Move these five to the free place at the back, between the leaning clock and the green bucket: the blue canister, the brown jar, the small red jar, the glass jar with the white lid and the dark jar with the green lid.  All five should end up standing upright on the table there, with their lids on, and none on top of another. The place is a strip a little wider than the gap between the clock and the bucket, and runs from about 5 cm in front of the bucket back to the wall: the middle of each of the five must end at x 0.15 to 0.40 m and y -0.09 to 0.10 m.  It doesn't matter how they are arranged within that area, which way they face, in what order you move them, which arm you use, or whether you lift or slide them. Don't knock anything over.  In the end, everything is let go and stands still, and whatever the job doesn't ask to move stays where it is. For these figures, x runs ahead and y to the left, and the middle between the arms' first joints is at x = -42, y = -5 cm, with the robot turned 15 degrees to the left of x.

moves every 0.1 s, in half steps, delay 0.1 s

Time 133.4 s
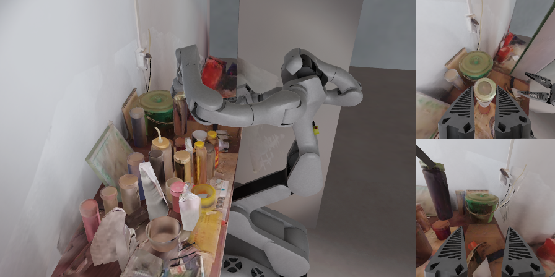C534 R508766708412537530530493595119e665722654 L467728671481577561595500530063e503662543

L447492495502496502500
L434496493502494502500
L426510490500494500500
L455508494
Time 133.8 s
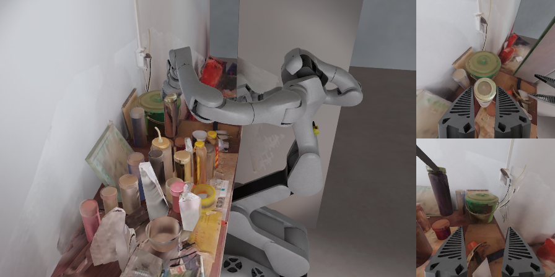C534 R508766708412537530530493595119e665722654 L455729669479576561594500533063e503660545

L457510494500496498500
L442516492502494500500e500490514
L428518492502494500500e499492518
L449496499
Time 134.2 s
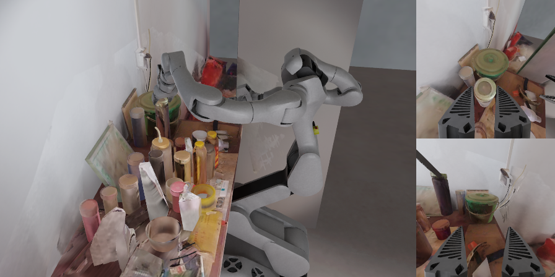C534 R508766708412537530530493595119e665722654 L444734667478577560593499536063e502660548

L454502501502496502500
L443514496
L428520494500496502500
L456512500
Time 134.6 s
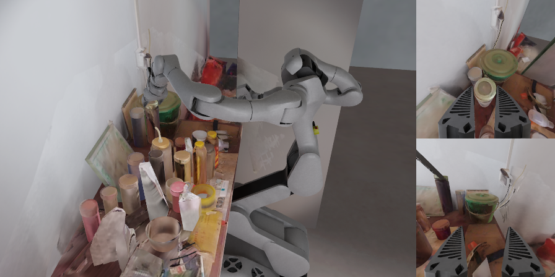C534 R508766708412537530530493595119e665722654 L432737666476577559592499538063e502660552

L458516504502498500500
L446526502
L435534499502496500500
L462518505
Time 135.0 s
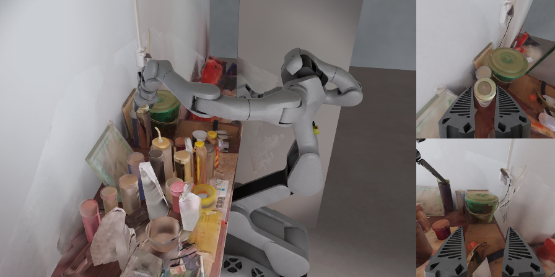C534 R508766708412537530530493595119e665722654 L422742665475577559592499540063e501662558

L469522506
L465528507
L462530505
L481514509
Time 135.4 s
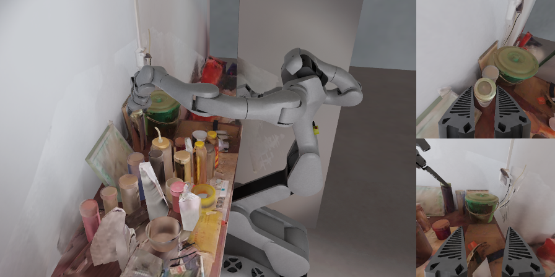C534 R508766708412537530530493595119e665722654 L414748665475577559591499541063e500664565

L489514508
L489518506
L488520502
L490514503
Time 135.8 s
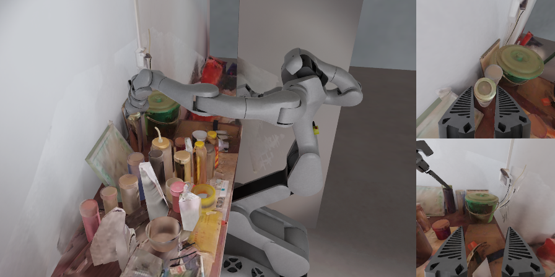C534 R508766708412537530530493595119e665722654 L412752665475576559591499541063e500667569

L492508503
L497506505
L499508504
L498510502
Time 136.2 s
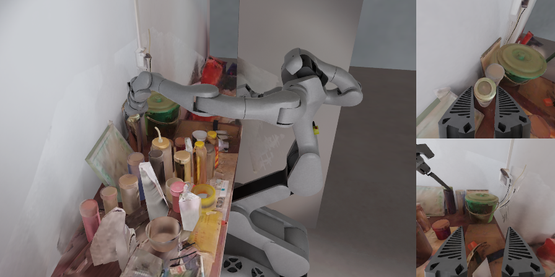C534 R508766708412537530530493595119e665722654 L411754666475576559591498541063e500668571

L496510501
L496508501
L496506501
L496502501
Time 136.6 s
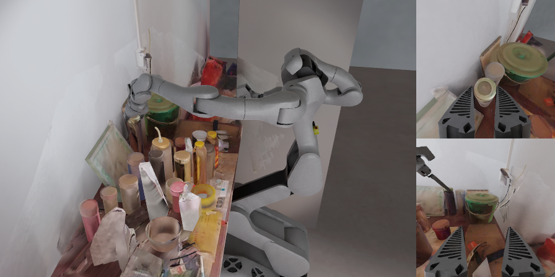C534 R508766708412537530530493595119e665722654 L411756666475576559591498541063e499669571

L496500501
hold
hold
hold
hold
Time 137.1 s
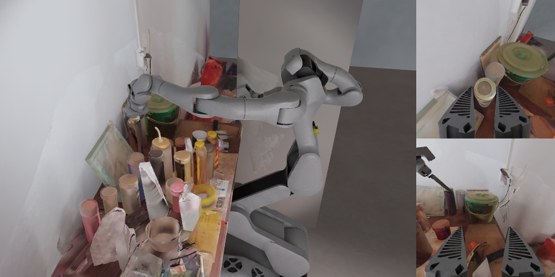C534 R508766708412537530530493595119e665722654 L411756666475576560591498540063e499669571

L498500498500500502523
L498500498500500502523
L502500502500500500514
L503498504
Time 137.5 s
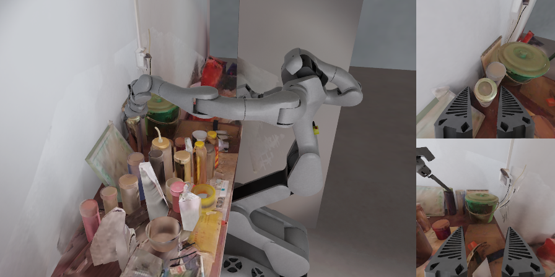C534 R508766708412537530530493595119e665722654 L410756666474576559591499541083e499669570

hold
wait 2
L505480495
L508460489
L523448479
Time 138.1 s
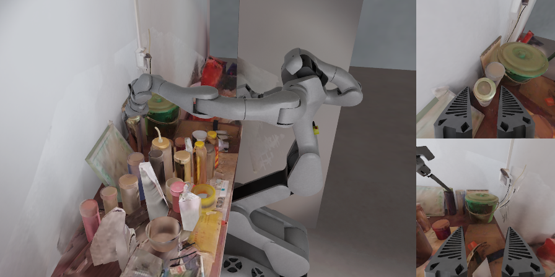C534 R508766708412537530530493595119e665722654 L411755665474576559591499541084e499668568

L537448475
L560464469498500500500
L574480469498498498500
L591498469493496497500
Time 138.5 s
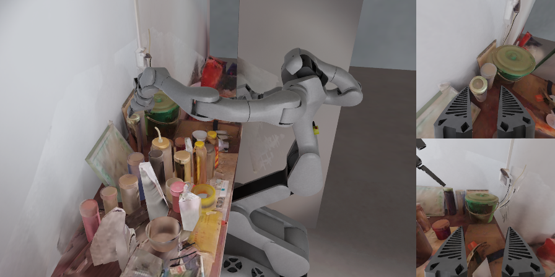C534 R508766708412537530530493595119e665722654 L421746661474576559591499541084e500664555

L598512468491494495500e506524430
L601522474489496493500e505528449
L599534474489494492500
L594528479489494493500
